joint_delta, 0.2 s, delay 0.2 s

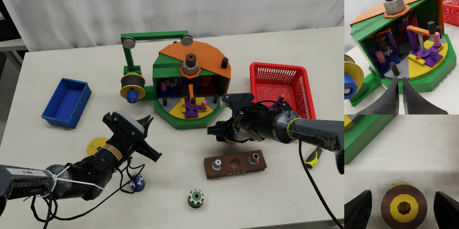R joints 29 105 -50 -25 24 51, 327 -157 45, 34 0 -94, -1 -100 0, 63. L joints -37 97 -22 -8 -50 17, 316 79 139, 81 -48 -35, -57 -78 -24, 0. Camera -6 8 716, 51 1 -86, -1 -100 -2

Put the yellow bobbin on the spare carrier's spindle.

R500500500500498500470
